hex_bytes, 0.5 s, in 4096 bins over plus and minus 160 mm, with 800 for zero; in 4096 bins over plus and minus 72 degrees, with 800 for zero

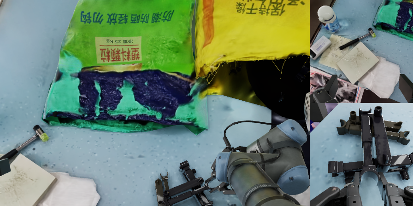R 173 1132 395, -63 75 -21, -35 -3 94, 28. L -368 761 299, -13 86 48, 97 1 25, 87. Camera 1196, 0 85 52, 100 0 0

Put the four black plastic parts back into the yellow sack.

7669C13B865977CA1FFFF800800800800800800011
